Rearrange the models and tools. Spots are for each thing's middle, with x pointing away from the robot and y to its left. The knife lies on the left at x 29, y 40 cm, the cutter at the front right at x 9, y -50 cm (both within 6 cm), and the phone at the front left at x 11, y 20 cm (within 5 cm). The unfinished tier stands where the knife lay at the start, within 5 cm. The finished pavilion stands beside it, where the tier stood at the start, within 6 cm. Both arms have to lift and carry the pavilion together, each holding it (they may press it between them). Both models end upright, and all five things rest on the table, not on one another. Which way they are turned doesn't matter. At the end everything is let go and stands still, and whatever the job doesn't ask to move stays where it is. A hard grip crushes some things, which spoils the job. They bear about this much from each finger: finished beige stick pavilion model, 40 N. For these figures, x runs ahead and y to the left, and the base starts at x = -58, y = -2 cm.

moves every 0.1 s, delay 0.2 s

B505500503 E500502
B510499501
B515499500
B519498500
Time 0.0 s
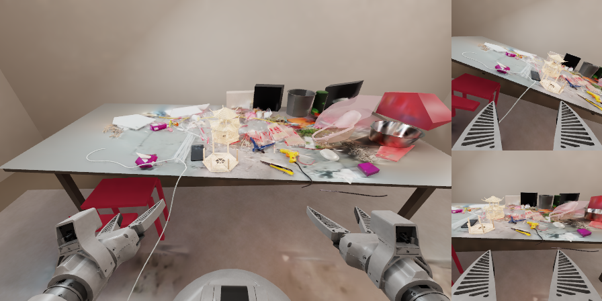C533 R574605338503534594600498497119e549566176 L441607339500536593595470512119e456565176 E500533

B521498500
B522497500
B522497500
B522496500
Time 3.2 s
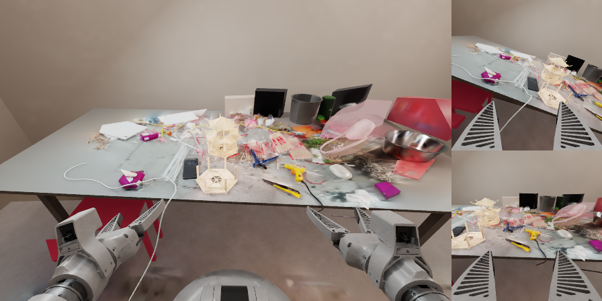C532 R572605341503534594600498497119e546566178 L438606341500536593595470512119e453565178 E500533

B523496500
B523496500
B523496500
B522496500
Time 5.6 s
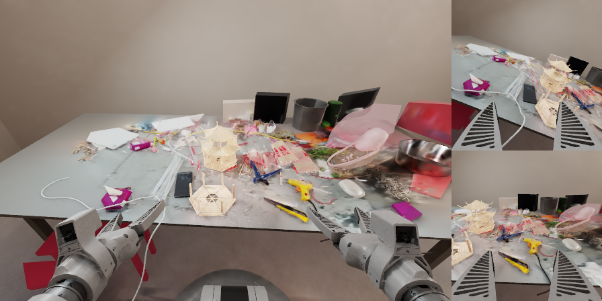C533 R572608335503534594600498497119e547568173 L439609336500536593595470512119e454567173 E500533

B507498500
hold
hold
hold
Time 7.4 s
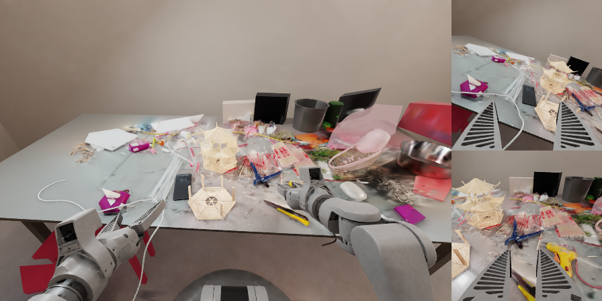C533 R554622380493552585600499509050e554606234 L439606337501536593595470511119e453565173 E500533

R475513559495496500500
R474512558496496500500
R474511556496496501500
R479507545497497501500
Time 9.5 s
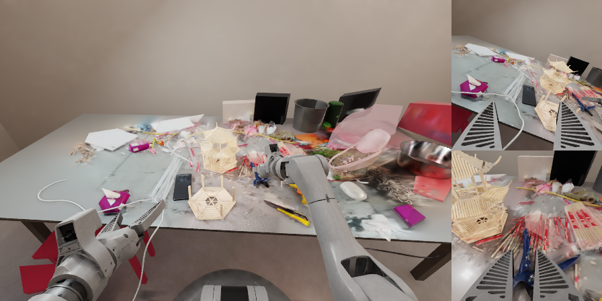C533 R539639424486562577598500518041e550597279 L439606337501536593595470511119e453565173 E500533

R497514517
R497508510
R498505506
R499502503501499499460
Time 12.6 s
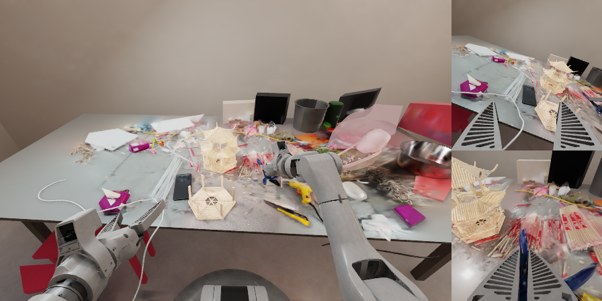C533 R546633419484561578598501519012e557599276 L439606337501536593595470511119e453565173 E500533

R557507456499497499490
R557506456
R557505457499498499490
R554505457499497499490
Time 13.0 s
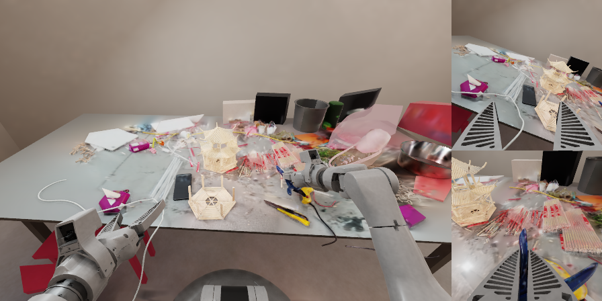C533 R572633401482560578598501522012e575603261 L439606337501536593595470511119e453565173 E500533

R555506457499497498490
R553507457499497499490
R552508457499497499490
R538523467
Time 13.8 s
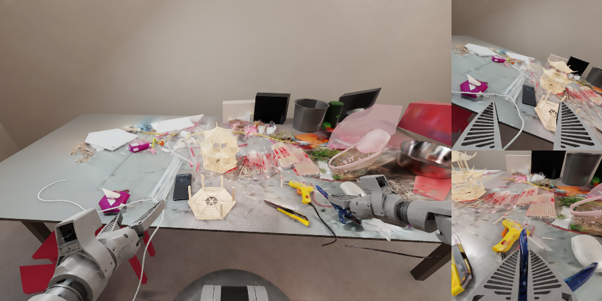C533 R604640376478561576596500527012e592599236 L439606337501536593595470511119e453564173 E500533

R499517498
R499510498499500500524
R499506498499500500524
R500504499499500500521
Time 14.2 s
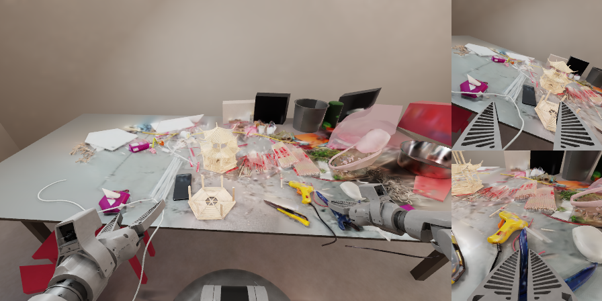C533 R605647376479561576596500527014e591600235 L439606337501536593595470511119e453564173 E500533

R499504499
R499505498
R499505498
R499504498
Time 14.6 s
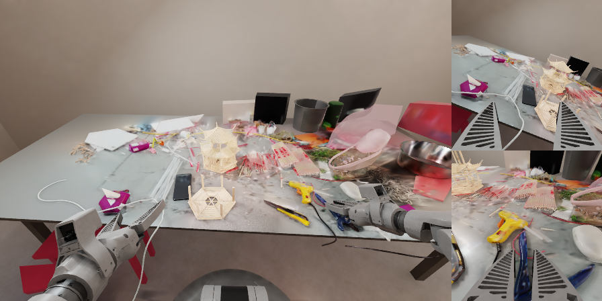C533 R605647376479561576596500527034e591600235 L439606337501536593595470511119e453564173 E500533

R500503499
R500502499
hold
hold
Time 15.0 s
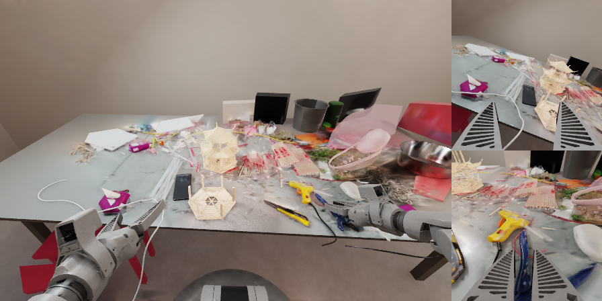C533 R605647376478561576596501527034e591600235 L439606337501536593595470511119e453564173 E500533

hold
R501487497
R501472495
R497459490501495500505
R490457484501490500505
R481475480501483500510
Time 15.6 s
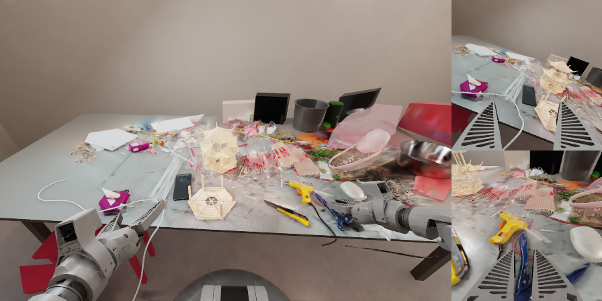C533 R605639373477562575596501529036e594598234 L439606337501536593595470511119e453564173 E500533

R472493478502477501508
R472501476502476501511
R473501477501476500508
R472502478501476500511
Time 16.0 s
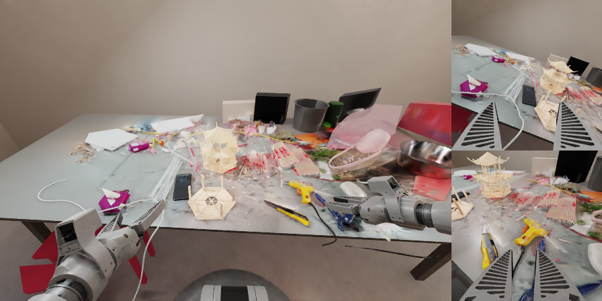C533 R596633366459560568586501551046e601593231 L439606337501536593595470511119e453564173 E500533

R473501479502477501508
R479498486502482501508e520483507
R485497491502487501505e521481506
R496499496501493499500
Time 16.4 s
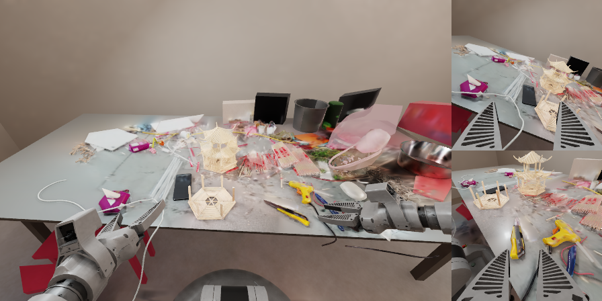C533 R583635356437559550563501578058e608588232 L439606337501536593595470511119e453564173 E500533

R499498499
R498496501
R498496501
R498496501
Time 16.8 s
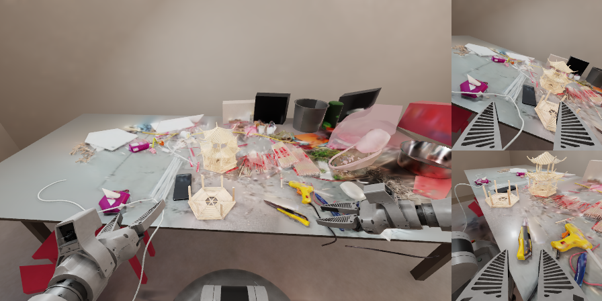C533 R582636355435559547558500581060e612585233 L439606337501536593595470511119e453564173 E500533

R498496501
R499497501
R499498501
hold
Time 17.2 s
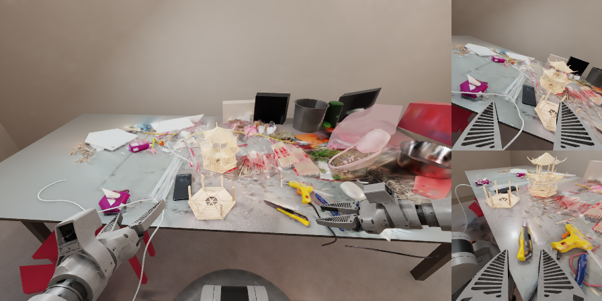C533 R582635355434559547558500581060e612585233 L439606337501536593595470511119e453564173 E500533

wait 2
R492511505
R484523510
R482529514
R483528516e497504512
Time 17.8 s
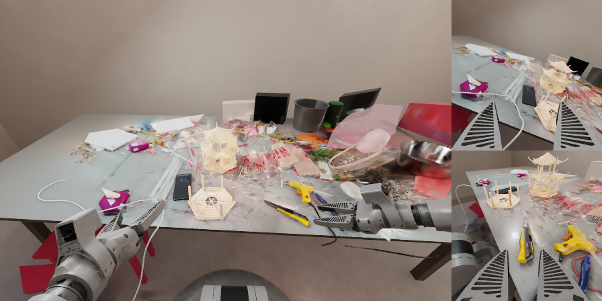C533 R578640356433559546558501582060e611586235 L439606337501536593595470511119e453564173 E500533

R487521514e500501511
R493513511
R495507508
R497505505
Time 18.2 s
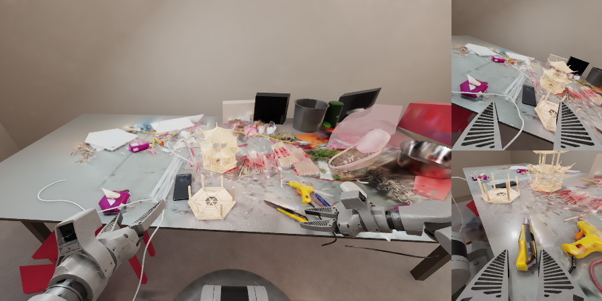C533 R572649361434559547558501582060e610588238 L439606337501536593595470511119e453564173 E500533

R500504502500500499493
R501503501500500499493
R501503500500500499486
R501503500500500499486
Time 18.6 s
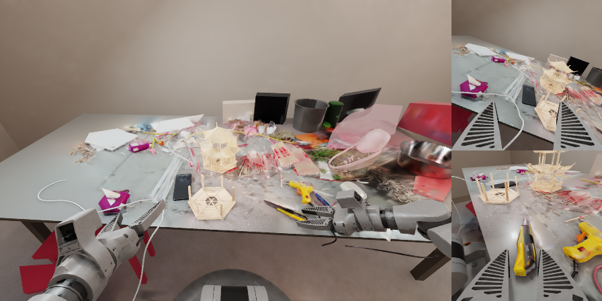C533 R570649362434558547558500582056e609588239 L439606337501536593595470511119e453565173 E500533

R501503500500500500486
R501502500500500500486
R500502499500500500486
R500502499500500500493
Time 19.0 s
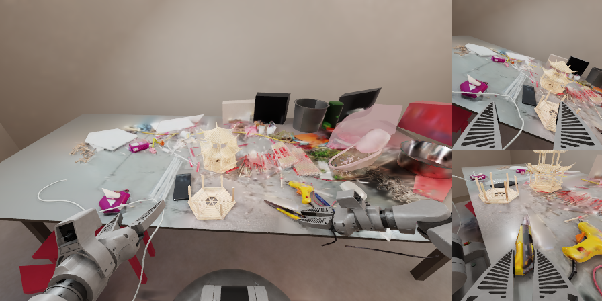C533 R571649362434558547558500582037e609588240 L439606337501536593595470511119e453565173 E500533

R500501499499500500493
R501491499499500500493
R501482499
R500475500
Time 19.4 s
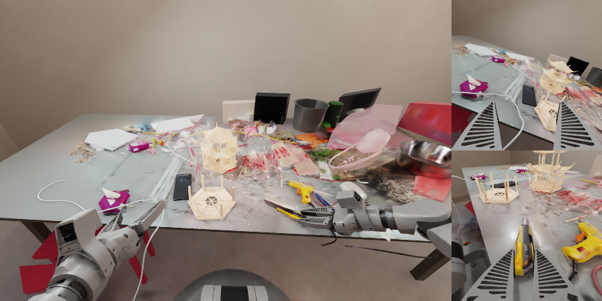C533 R571649362434559546558500582036e610588239 L439606337501536593595470511119e453565173 E500533

R499476500e511488497
R499485500e509491498
R502493501
R500495501
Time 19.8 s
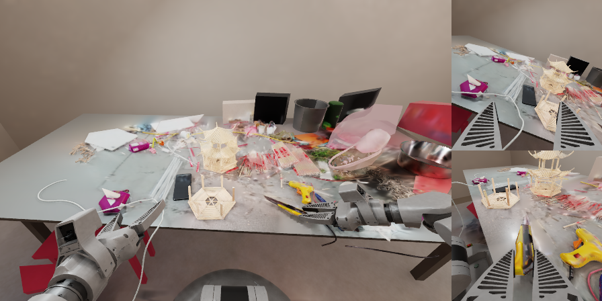C533 R571642362434559546558501582036e612586239 L439606337501536593595470511119e453565173 E500533

R500495502
R500495502
R500495502
R501496502
R500498501
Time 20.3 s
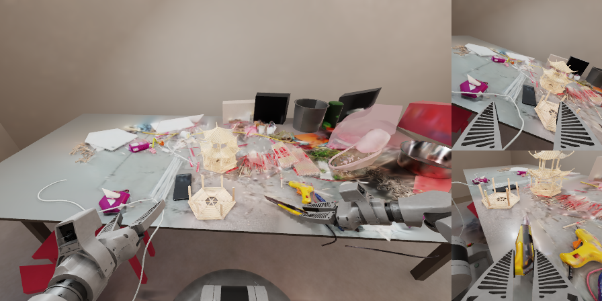C533 R571642362434559546558501582036e613585239 L439606337501536593595470511119e453565173 E500533

hold
hold
R495485503502499499490 L506500506502505504500
R489472506504497499490 L512500513504510507500
R476463511508493497490 L519499521506516511494e448519511
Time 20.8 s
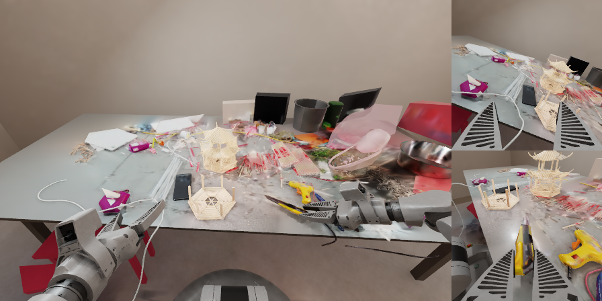C533 R570639363434558547558499582036e613584239 L440606337502535593596472509119e449566174 E500533

R466459516511491496490 L523498526507519514494e439523518
R456463523515488495490 L527497528508521516492
R451472527518486494490 L527497528508522516495
R448476532520485494490 L526497528508522515493
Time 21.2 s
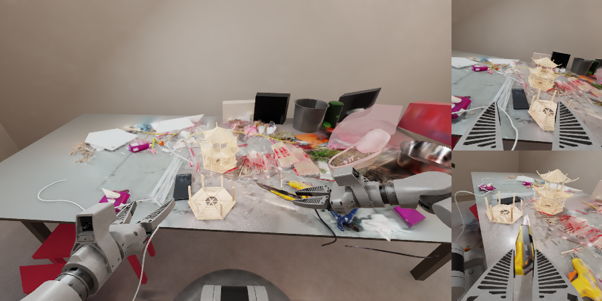C533 R558625368431555547547486587036e614583244 L448606346519529594598489483110e432573181 E500533

R445480533521485494490 L526496529508521515500
R446482535521485495490 L525496529509521516493
R445481535521485495490 L524496529509521516500
R446481535520486495490 L524497528508521516493
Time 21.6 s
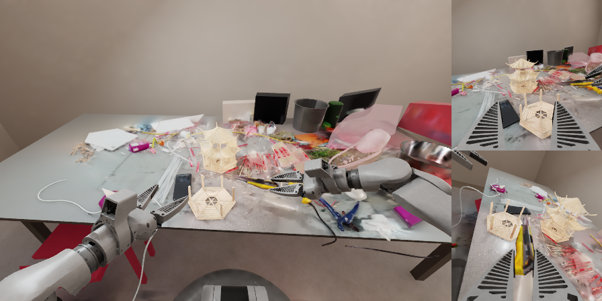C533 R539621378426551545528462588036e610586255 L458606355539526589590509458102e416580194 E500533

R447481534520486495490 L524496528508521516500
R458484527516489496490 L524496529509521515494
R468486520512492498490 L523496529509521515500
R484493510506496499490 L522496529509521516493
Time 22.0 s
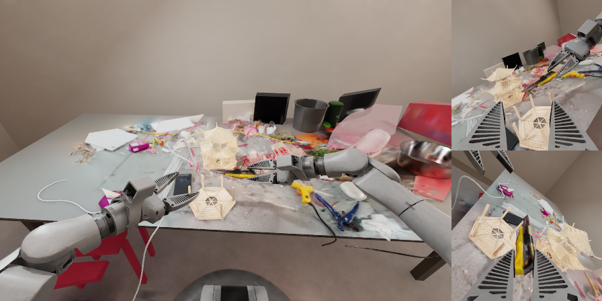C533 R519616390422545543508439579036e601589270 L468606365558527577570532436092e401583215 E500533

R494497504 L521495530509521516495
R498501501 L520494531509520516493
R498503500 L519492532510520516500
R498503499 L519491532510520516493
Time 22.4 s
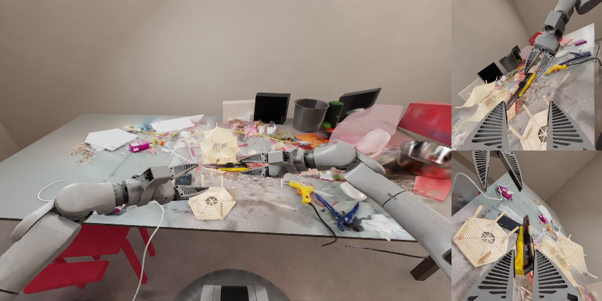C533 R514613394420543542503433574036e597589276 L479607374573533560540550423083e392581241 E500533

R499503499 L519490534510520516500
R499502500 L525496535508515512500
L531500537507510508500
L533504528504505503500
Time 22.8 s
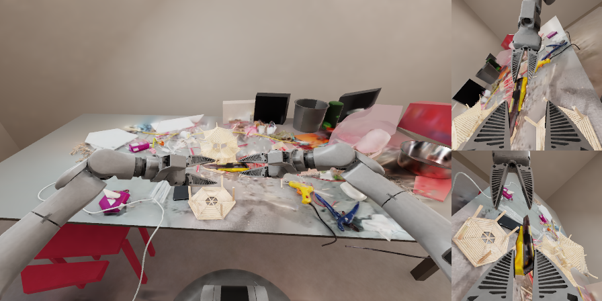C533 R513613394420543542503433574036e597589276 L489609384579544542506563423074e391576267 E500533

L529504522503501500500
L523507515
L518506510
L510502506500500500493
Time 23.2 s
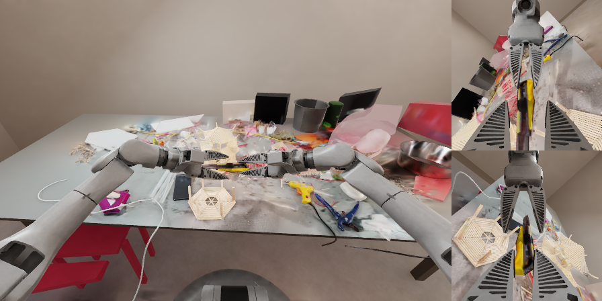C533 R513614394420543542503433574036e597589276 L502614394580546539498567426074e399576282 E500533

L504500503500500500493
L500500502500500500486
L499501500500500500486
L500501499500501500486
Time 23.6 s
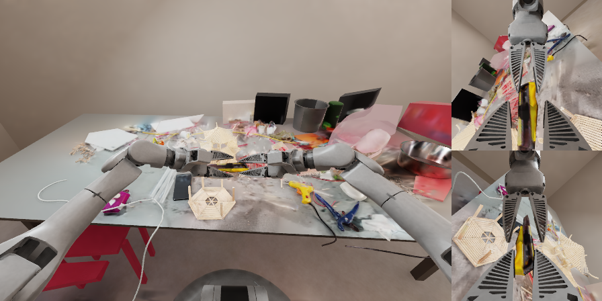C533 R513614394420543542503433574036e597589276 L505614395580546539498567426064e401577284 E500533

L501500499500501500486
L500500500500500500486
L501500500500500500486
L501499500500500500486
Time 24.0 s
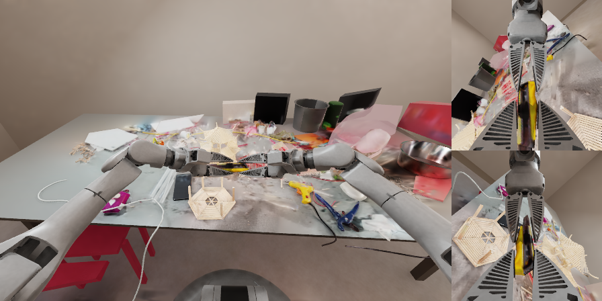C533 R513613394420543542503433574036e597589276 L505614395580546539497567426038e401577284 E500533

L500499500500500500493
L500499500501500500493
L500499500501500500493
hold
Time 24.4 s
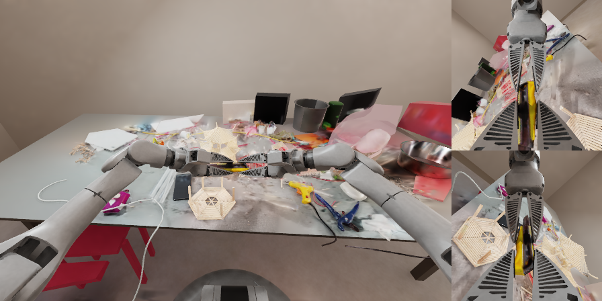C533 R513614394420543542503433574036e597589276 L505614395580546539498567426038e401577284 E500533

hold
hold
R500500499500500500526
R500500499500500500526
R500500500500500500518
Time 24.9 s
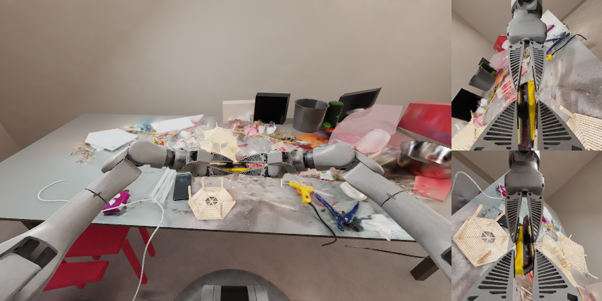C533 R513614394420543542503433574039e597589276 L505614395580546539498567426038e401577284 E500533

L499502500
hold
hold
hold
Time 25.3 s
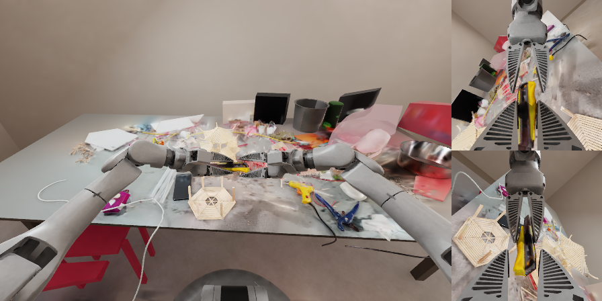C533 R513614394420543542503433574059e598589275 L505614395580545539498568426038e401577284 E500533

R511494495
R522488489
R529484482498502501500 L487501504498494498490
R529487476496505502500 L475501508496489496490
R516499475492510503500 L462503511494483493490
R502510474489513504500 L453505513493479491490
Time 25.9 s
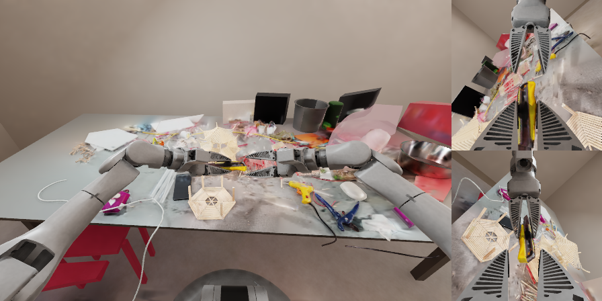C533 R521608389420543543505434575059e603588270 L501613397579545543503567425038e400578281 E500533

R491515473488514506500 L449508512492478491490
R487517474487515506500 L450509510492478492490
R484518475486516507496 L450509511492477491490
R483515476487517507500 L451509512492477491490
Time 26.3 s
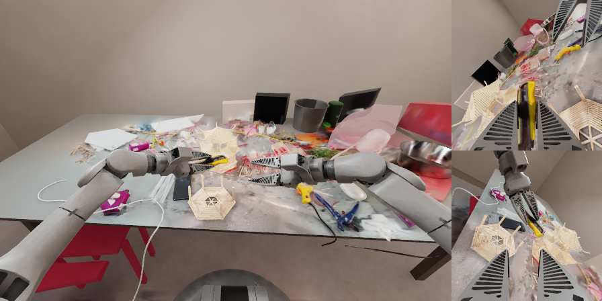C533 R522610381426544551523445580059e607589256 L481613404568541561533558425038e397581270 E500533

R483515475487517507495 L451510512493478491490
R483514475487517507500 L451508513493478490490
R482514475487517508500 L451510513493477490490
R481514474486516508500 L451510514493477491490
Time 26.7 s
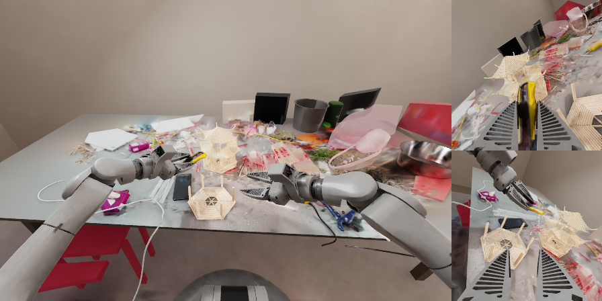C533 R515616372436547560547462580055e601594245 L459616411550540577562545436038e398586262 E500533

R481514474486517508500 L452511514493478490490
R481513476487517508500 L451509516493478490490
R481512477487516508494 L450511517494477490490
R484511479488516507494 L450512517494477490490
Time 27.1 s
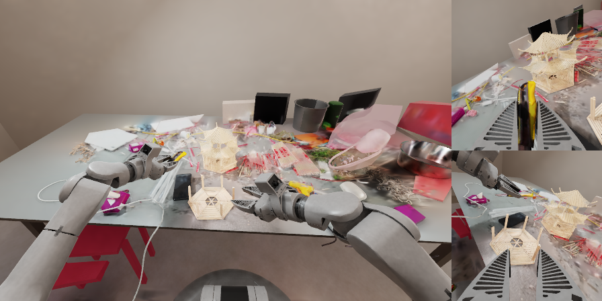C533 R507623361447553566570485569054e585602237 L435621418526545586587528459038e404591262 E500533

R488508484491513505500 L452515516494477490490
R490506487493509504500 L451514517494477490490
R496503494496505502500 L452515518493478490490
R499500498 L451515519494478491490
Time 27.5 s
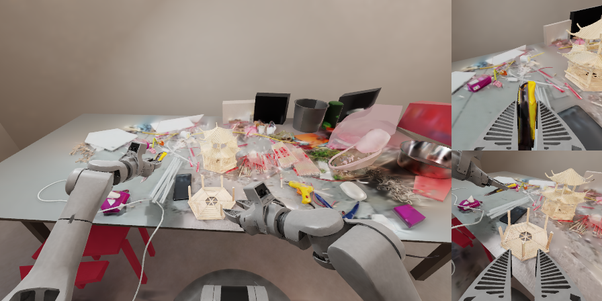C533 R502627355455558567582499557048e569606232 L413628424502551586598514489038e412594269 E500533

L453516519495478491490
L457518518495479491490
L475524514496487494490
L490528510498494497490
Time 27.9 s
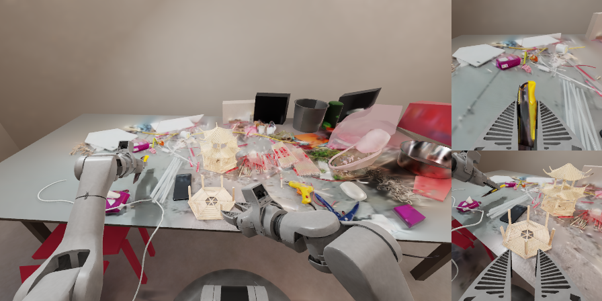C533 R502627354455559567583500556048e565606231 L391637430482560578598503520038e419592281 E500533

L496526506
L499521503
L500513502
L500508501
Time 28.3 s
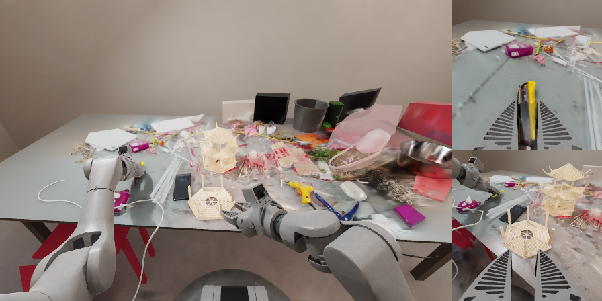C533 R502627354455559567583500555048e565606231 L389648432480562576597500525038e422591286 E500533

L500504501500499500532
L500501501500499500532
L501499502501500500521
L500498502
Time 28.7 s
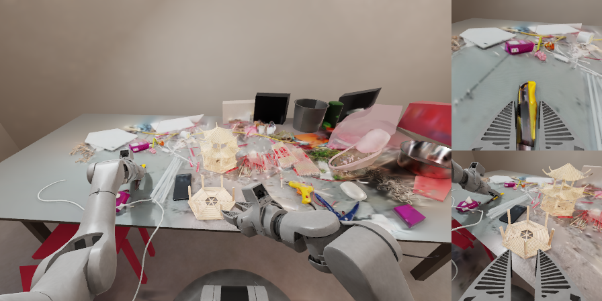C533 R502627354455559567583500555048e565606231 L389650432480562576597500526065e422591286 E500533

hold
hold
hold
hold
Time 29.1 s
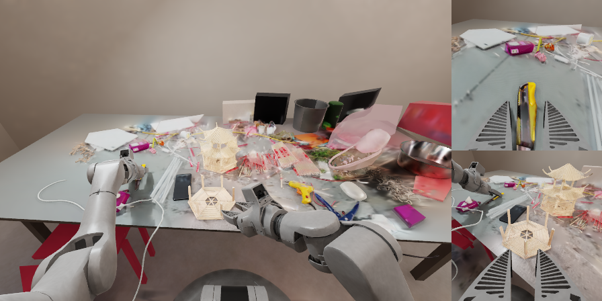C533 R502627354455559567583500555048e565606231 L389650432480561576597500526067e422591286 E500533

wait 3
R495509508 L501485497
R489517515 L502469494
R486523521 L513460489
R485524524 L524460484500501500500
R487520522 L544477480500503500507
R490514518 L555493476501504500507
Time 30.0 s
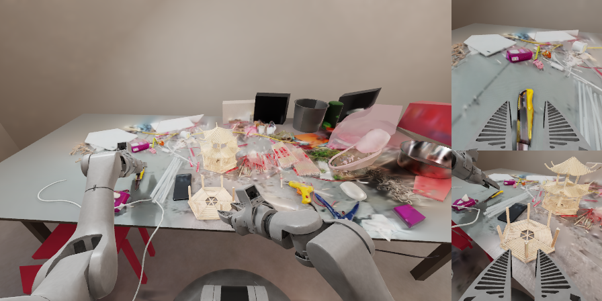C533 R497635361455559567583500556048e563607234 L393636428480561577597500525067e425593283 E500533

R491510515 L563505474500504500508
R492510513 L562506473500503500506
R495506508501500501494 L563505473500504500508
R499502503501500501494 L562505473500504500505
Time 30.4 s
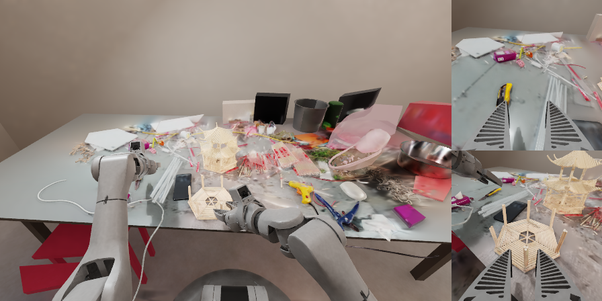C533 R493640366455559567583500555048e561607237 L413634420483560578598501521076e432599276 E500533

R500501500500500500488 L560505473500503499507
R502503499499500500488 L559505474501503499505
R501502499499500500488 L546504479500502500505
R501501500500500500488 L532503485500501500500
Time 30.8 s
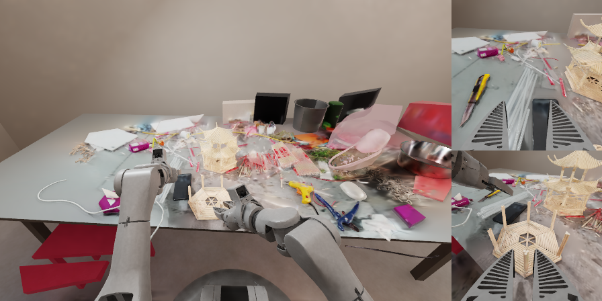C533 R492640368455558568583500556034e560607238 L438634410487559580599500515084e444604267 E500533

R501501501500500500488 L515501492
R501501501500500500489 L505500497e498501496
R501501500500500500491
R501500500500500500493 L500498501
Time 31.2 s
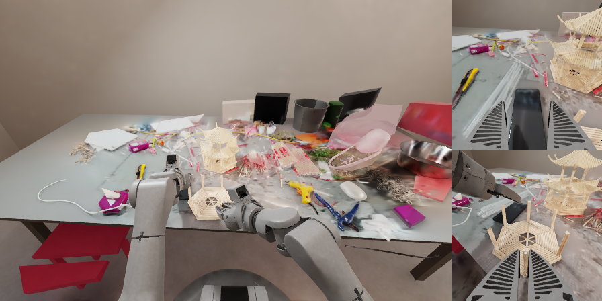C533 R492641368455559567583500556012e560607238 L448636405489559580599500514087e449605261 E500533

R500493500500500500494 L501498501
R500486500500500500495 L502498501
R499487501500500500495 L502498501
R499493501500500500504 L500498500
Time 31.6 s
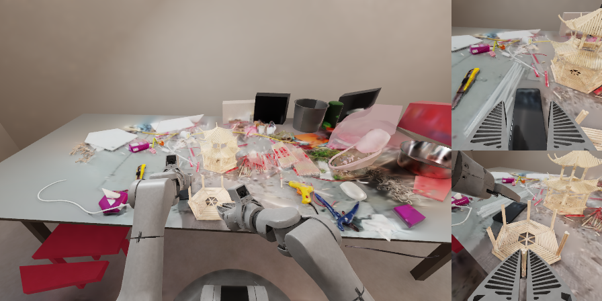C533 R493639368455559567583500556009e560607239 L448636405488559580599500514087e448605261 E500533

R499497500
R498497500
R498497501
R498497500
